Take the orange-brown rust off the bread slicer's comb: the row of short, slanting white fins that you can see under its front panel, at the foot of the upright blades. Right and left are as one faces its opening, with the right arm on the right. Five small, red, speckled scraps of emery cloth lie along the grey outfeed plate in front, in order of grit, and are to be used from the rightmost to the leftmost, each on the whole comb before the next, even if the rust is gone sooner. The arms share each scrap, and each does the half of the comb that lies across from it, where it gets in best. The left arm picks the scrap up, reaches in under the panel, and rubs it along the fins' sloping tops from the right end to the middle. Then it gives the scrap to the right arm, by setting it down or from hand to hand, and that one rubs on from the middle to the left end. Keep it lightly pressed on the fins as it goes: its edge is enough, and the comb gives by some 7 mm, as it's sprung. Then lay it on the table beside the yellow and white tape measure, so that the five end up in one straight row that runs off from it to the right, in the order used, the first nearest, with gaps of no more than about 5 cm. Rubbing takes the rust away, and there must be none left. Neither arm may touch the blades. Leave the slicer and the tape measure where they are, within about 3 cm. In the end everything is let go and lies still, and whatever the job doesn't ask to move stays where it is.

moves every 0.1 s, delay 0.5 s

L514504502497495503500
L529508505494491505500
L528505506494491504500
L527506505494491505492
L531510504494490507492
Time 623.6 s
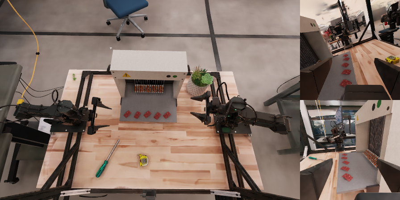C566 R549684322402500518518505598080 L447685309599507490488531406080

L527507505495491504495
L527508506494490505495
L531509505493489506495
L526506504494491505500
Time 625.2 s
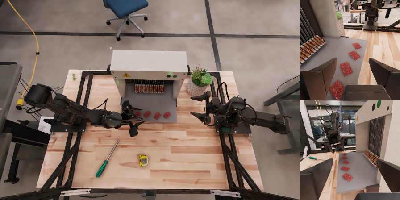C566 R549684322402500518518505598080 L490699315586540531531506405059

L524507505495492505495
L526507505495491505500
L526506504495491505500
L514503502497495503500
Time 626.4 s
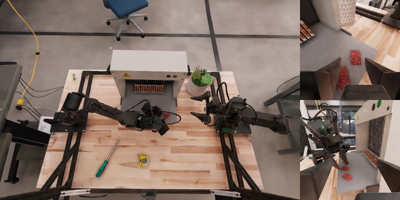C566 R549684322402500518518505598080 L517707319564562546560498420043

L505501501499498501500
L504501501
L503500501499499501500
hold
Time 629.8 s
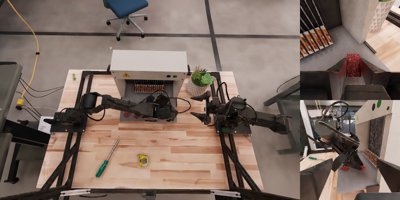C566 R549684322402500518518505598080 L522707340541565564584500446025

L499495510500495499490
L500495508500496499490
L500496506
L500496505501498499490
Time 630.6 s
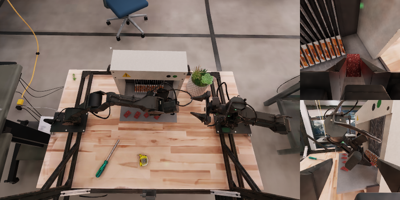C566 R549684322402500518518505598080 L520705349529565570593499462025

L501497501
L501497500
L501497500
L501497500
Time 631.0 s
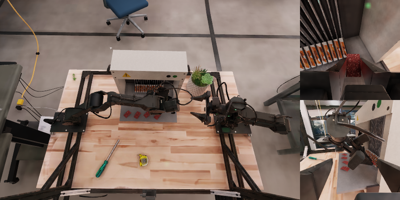C566 R549684322402500518518505598080 L520705351526564572594500466025

L501497500
L501498500
hold
hold
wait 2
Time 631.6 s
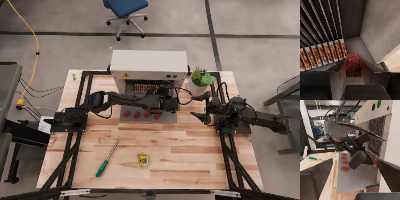C566 R549684322402500518518505598080 L520704351526564572594500467025

L500504509500501499490
L499509517
L499512517
L500512511
L496507505
L491504503
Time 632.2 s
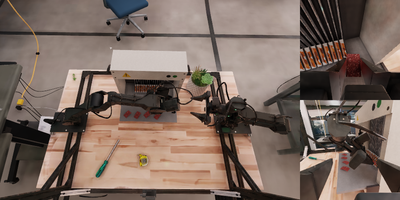C566 R549684322402500518518505598080 L520704352526564572594499467025

L483502501
L478503501
L476504501
L476503502
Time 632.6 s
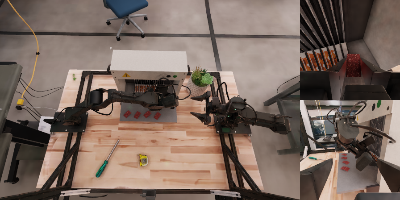C566 R549684322402500518518505598080 L520707357527563572594498466025

L476503501
L476503501
L476502501
L475502501
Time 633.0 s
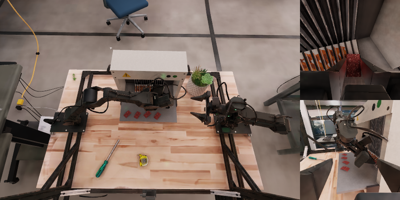C566 R549684322402500518518505598080 L513708358528563572594498466025

L480502501
L486503501
L492499498
L495494495
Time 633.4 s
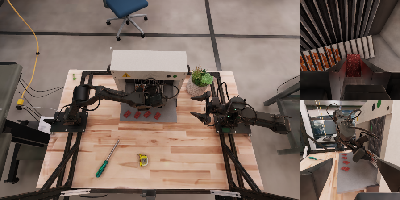C566 R549684322402500518518505598080 L505708358528564572594497466025

L498493484499494500490
L499494476499488500490
L503500475498485500490
L506508481498484500490
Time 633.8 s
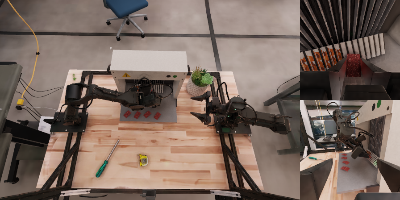C566 R549684322402500518518505598080 L497708358528564572594497466025

L508513484498483500490
L508514485498483501490
R494504503497507497495 L505514491498490500490
R489508507494514495495 L502514497
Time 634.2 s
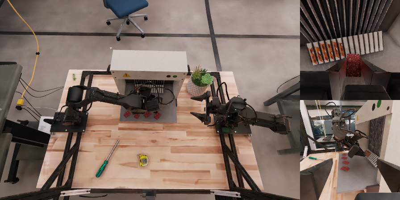C566 R549684322402500518518505598080 L496706351520564574597498476025

R487509510493519494493 L501513500
R486509510492519494495 L500510500
R486510508492518493492 L500506500500500501518
R487510508493518493495 L500502500500500501518
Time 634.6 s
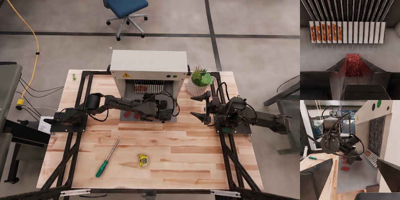C566 R548684322402502518519506598079 L499710345503566575600497498025

R487511508493518493493 L499490498500500500516
R487510508493518494495 L499480495
R486510508493518494492 L488478490500504500500
R486510508493517493494 L477481486500508501500
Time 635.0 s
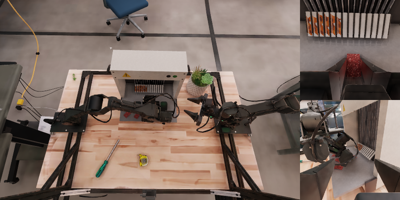C566 R543688325410513541542512590071 L500715345502566575600497499026

R487509507493516494493 L470490485500511501500
R488508506494514495495 L468495487500512500500
R490507505495512496500 L472499489500510500500
R489506504495511496495 L471499488500510501500
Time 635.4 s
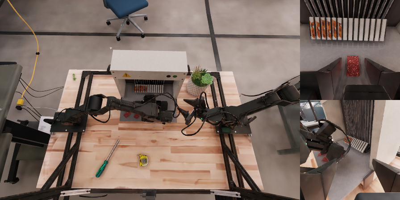C566 R537694329424527559564514575062 L499710344503566575600497499042

R488507505495512495500 L468499487500511500500
R488507505496512496500 L471500488500511500500
R487507506496512496500 L471499488500511500500
R484507506495512496500 L468498487500511501500
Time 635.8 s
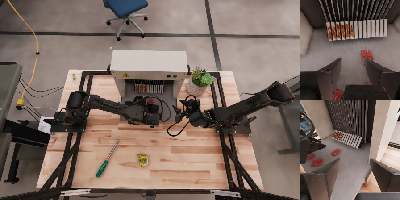C566 R533697332439538570579514560054 L489705339512566574599498486042

R485507505495511496500 L471498488500510501500
R483508505495511496493 L471499488500510501500
R479508505495512495493 L469498487501511500500
R480507505495511496500 L471499487501511500500
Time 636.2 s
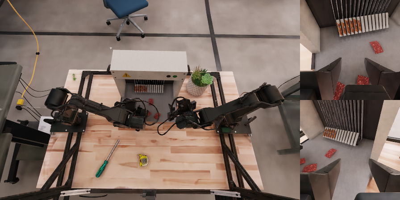C566 R528700334454546576588512545050 L477704334523566571596498471042

R475507505495511496500 L471499488500510500500
R469508507496511496500 L470498488500510500500
R469508506496510496500 L472498488500510501500
R482504504498506498500 L483499493500506501500
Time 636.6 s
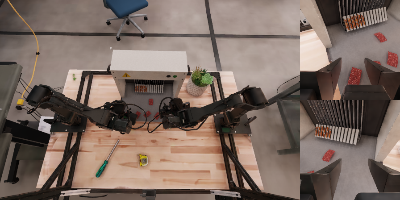C566 R522704336470553579595509530047 L465703329533566567591498458042

R485503502498505498500 L494500498
R484504503498505498500
R484503503498505498500
R488503502498503499500
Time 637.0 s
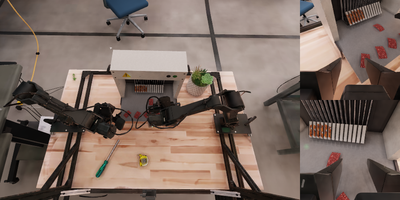C566 R511708340488560579599504512043 L451701324544566561582498443042

R490502501499503499500
R492502502
R492501501499502500500
R495501501
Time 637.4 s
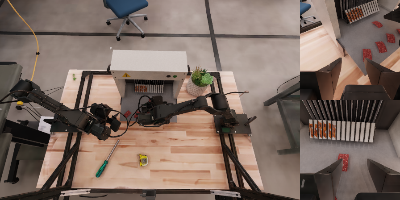C566 R504710341496563578600501504043 L449701322546566560580499440042

R495501501499502499500
R495501501
R494501501
R496501501500501499500
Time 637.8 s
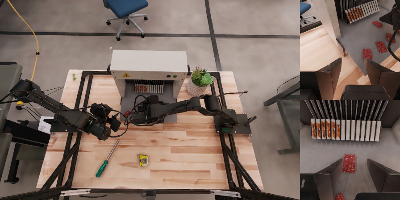C566 R500711342500564577600500500043 L449701322546566560580499440042

R498501500
hold
hold
hold
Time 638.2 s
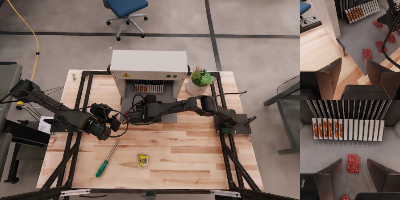C566 R499711342502565576600499498043 L448701322546566560580499440042

hold
R501506502
R503513506500502500500
R502516506
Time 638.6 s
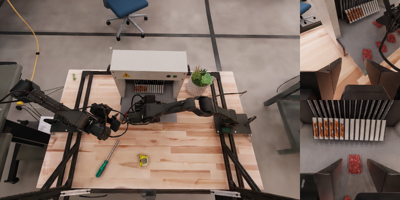C566 R498712342503565576600498497043 L448701322546566560580499440042

R501514505
R500512502
R500510500
R500505500500500500460
R501503500500500500460
R501502500500500499470
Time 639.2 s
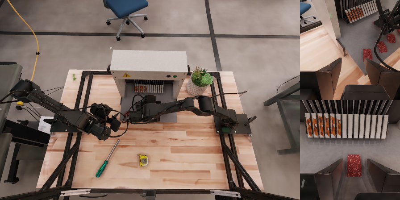C566 R499716344505565576600498495043 L448701322546566560580499440042

R501503499500500499476
R500502499500500499476
R501503500500500499476
R500489502500498500490
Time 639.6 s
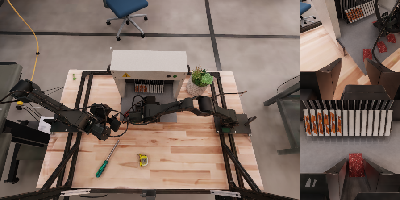C566 R498718345504564577600500495028 L448701322546566560580499440042

R500476504500496500490
R497474512502489500490
R494477517503483500490
R493482521503480500490
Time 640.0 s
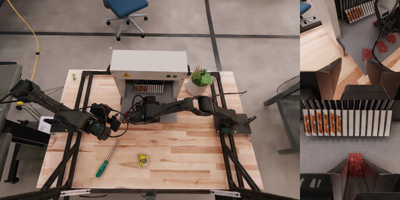C566 R498718345504564577600499495025 L448701322546566560580499440042

R493483520503480501490
R496489512502489501490
R498495504501497501490
R500497499
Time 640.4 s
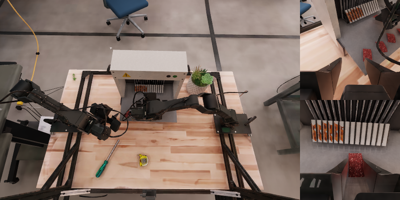C566 R498712347497564577600498506025 L448701322546566560580499440042

R500498500
R499498500
R500498500
hold
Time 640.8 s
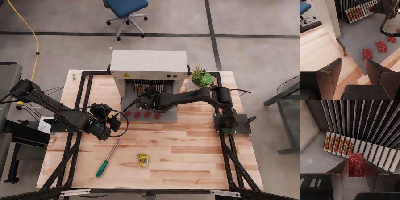C566 R496707353480562576596498527025 L448701322546566560580499440042

hold
hold
hold
R498506506
R498511513
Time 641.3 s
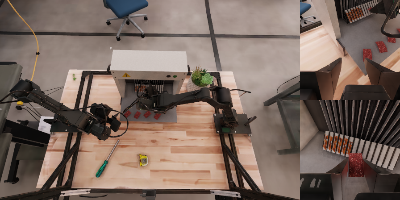C566 R496707353480562576597499526025 L448701322546566560580499440042

R499513514
R500513510
R496507505500499500490
R492503502
R484501500500497500490
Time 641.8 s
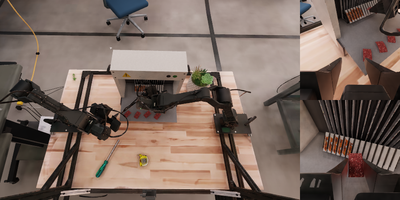C566 R495707354480562576597499526025 L448701322546566560580499440042

R479501500500497500490
R477500500500496500490
R476499500500496500490
R477500501
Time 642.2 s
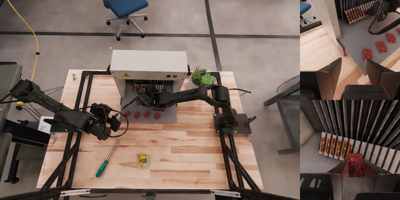C566 R494711358479562576596500526025 L448701322546566560580499440042

R477500501500497499490
R477501501500497499490
R477500500500497500490
R482501500
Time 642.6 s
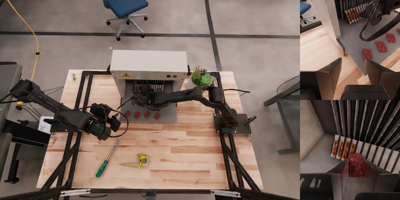C566 R486711358476562575595500531025 L448701322546566560580499440042

R487501500500498500490
R493498497
R497494494
R500489482500495499490
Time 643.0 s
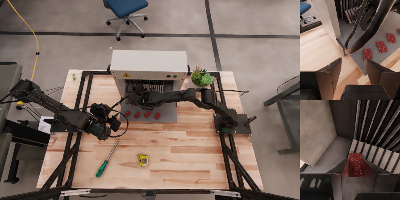C566 R478711358473562574594500534025 L448701322546566560580499440042

R502485472500491499490
R502489478500493500490
R505496477500491500490
R509501471500487500490
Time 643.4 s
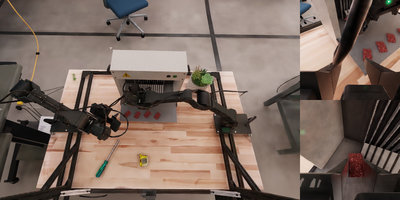C566 R472711358471562573593500537025 L448701322546566560580499440042

R508501472500488499490
R508502471500487499490
R510503470500485500490
R509504474500487500490
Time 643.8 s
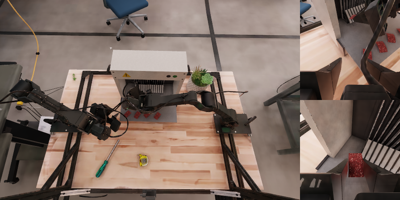C566 R473706349465562570589499545025 L448701322546566560580499440042

R509504473500487499490
R511503469500486499490
R509504473500487499490
R509504473500487500490
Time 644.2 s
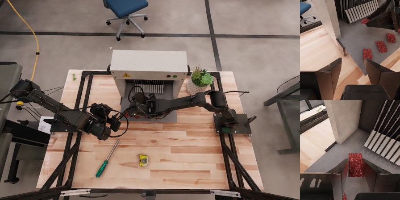C566 R476706338454562563580499560025 L448701322546566560580499440042

R512503470500486500490
R510503473500488500490
R509503474500487499490
R511504470500485499490
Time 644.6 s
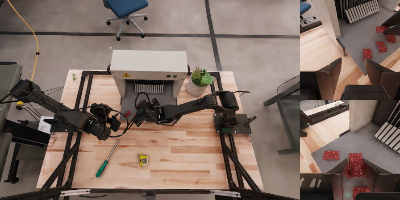C566 R480707326443563553567499574025 L448701322546566560580499440042

R510503473501487499490
R510503473501487500490
R512503470500486500490
R510503473500488500490
